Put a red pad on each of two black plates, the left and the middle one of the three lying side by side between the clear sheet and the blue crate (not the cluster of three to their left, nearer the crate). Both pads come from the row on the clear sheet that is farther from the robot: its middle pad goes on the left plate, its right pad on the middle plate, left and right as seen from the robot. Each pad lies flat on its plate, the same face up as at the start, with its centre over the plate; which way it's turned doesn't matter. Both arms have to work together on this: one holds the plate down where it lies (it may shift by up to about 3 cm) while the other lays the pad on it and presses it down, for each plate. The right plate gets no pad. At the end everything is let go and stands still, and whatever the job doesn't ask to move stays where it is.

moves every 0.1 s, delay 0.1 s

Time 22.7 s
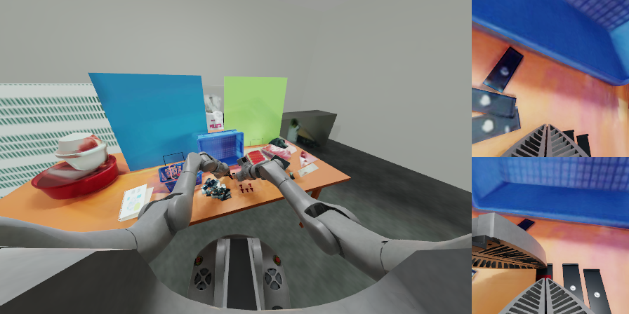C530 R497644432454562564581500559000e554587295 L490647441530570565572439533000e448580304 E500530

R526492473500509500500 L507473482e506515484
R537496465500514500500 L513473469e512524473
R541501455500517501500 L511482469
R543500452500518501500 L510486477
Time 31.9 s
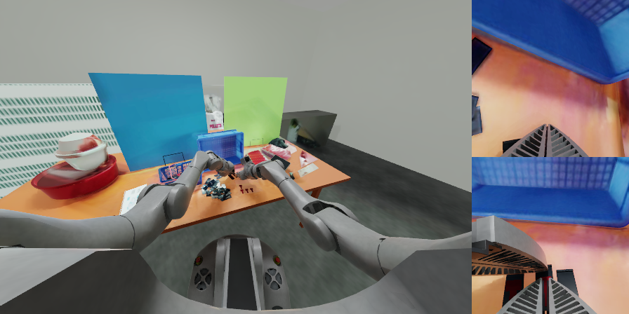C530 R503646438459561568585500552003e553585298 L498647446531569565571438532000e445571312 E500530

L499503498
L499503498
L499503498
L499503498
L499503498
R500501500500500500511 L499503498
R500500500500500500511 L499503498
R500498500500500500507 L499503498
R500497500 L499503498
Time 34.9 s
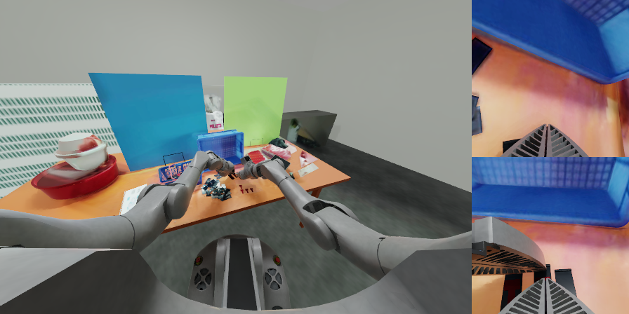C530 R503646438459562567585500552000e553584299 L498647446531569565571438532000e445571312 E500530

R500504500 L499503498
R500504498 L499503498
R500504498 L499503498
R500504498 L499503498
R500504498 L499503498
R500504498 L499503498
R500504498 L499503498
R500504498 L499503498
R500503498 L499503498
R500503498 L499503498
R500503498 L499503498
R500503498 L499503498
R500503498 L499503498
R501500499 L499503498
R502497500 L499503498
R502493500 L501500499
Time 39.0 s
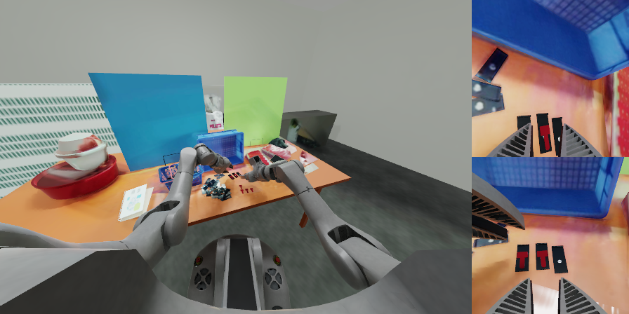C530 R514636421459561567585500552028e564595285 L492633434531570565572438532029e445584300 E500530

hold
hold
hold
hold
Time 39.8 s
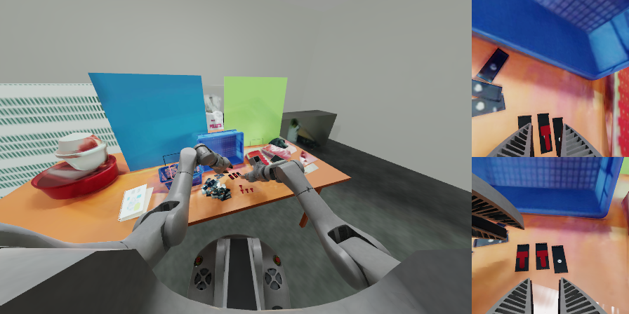C530 R514636421459561567585500552029e564595285 L492633434531570565572438532029e445584300 E500530

hold
hold
hold
hold
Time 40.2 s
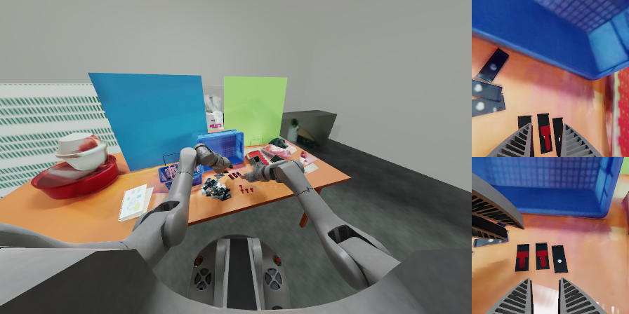C530 R514636421459561567585500552029e564595285 L492633434531570565572438532029e445584300 E500530

done
